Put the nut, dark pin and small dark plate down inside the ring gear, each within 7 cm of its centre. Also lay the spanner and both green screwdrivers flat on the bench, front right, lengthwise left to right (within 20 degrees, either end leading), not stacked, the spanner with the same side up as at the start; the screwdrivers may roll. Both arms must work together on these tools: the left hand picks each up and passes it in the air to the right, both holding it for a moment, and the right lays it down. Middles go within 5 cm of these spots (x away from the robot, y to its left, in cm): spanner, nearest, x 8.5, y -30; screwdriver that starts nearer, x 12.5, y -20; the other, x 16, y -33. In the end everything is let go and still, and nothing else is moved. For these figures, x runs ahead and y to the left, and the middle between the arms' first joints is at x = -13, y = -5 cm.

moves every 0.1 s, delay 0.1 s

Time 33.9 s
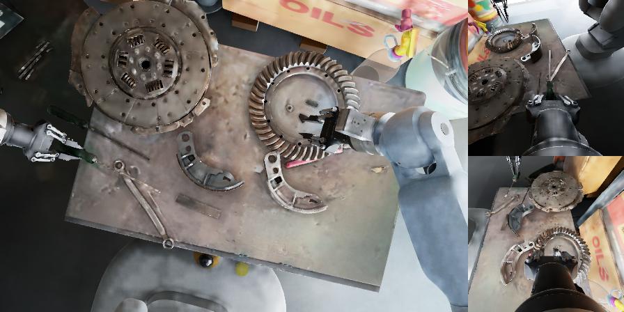C587 R533718274457587522529490595029e596642175 L411729262554582482456510411022e337625204

R452488448507497502500 L545488469505495497490
R450491450507497502500 L545491468504495497490
R448493450506497503500 L547491469504496497490
R445495453505497503500 L547493469504496498490
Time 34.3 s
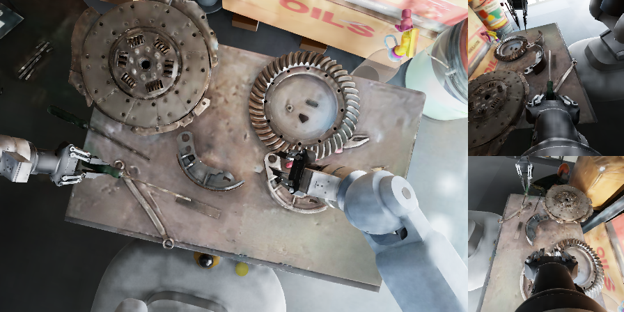C587 R514713256454583530527481594029e599642161 L428725252558581494465519408022e334617200

R445497455504498502500 L547494470504497498490
R442500458504498502500e491521490 L546496471503498497490
R440503459504498502500e495509504 L546497474503497497490
R445502465504498502500 L538498479502497498490
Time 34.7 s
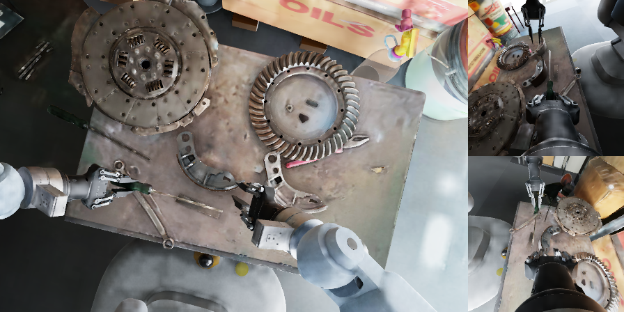C587 R492713241451579536527475593029e599643160 L446724244560580503472525407022e334619200

R456503469503497500500e507460555 L532498481501499498490
R473504479 L521499488
R483503484501498499500 L514498491501499499490e501513496
R493502493 L506499496e500507495
